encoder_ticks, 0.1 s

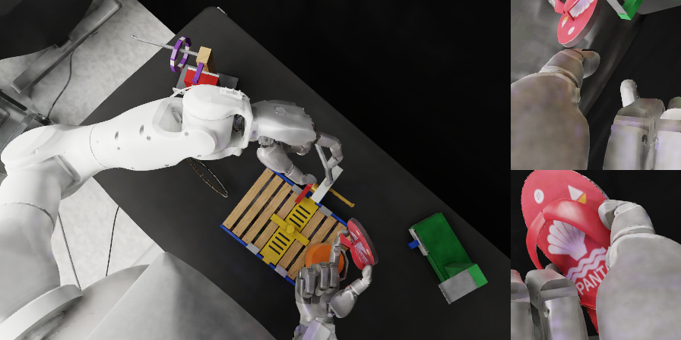R joints 17 -54 33 115 46 21 15, 385 -114 272, 71 9 70, -31 -85 43, 59, tips -48 -68 199, -51 -147 198, -19 -80 96, 0 -82 92, 20 -87 81. L joints 42 -45 59 113 -88 29 -16, 442 37 343, -5 -75 -66, 99 -11 5, 31, tips -43 81 196, -41 118 197, -17 78 100, 1 80 93, 21 83 84. Camera 261 25 998, 15 14 -98, 68 -73 0
2238,1433,2419,3360,2574,2285,2224,59,-48,-68,199,-51,-147,198,-19,-80,96,0,-82,92,20,-87,81,2520,1541,2715,3339,1048,2384,1865,31,-43,81,196,-41,118,197,-17,78,100,1,80,93,21,83,84

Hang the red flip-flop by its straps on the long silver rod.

2238,1433,2419,3360,2574,2285,2224,46,-48,-67,199,-52,-148,198,-19,-80,96,0,-82,92,20,-87,81,2541,1559,2700,3344,1045,2398,1844,33,-43,81,196,-41,118,197,-17,78,100,1,80,93,21,83,84
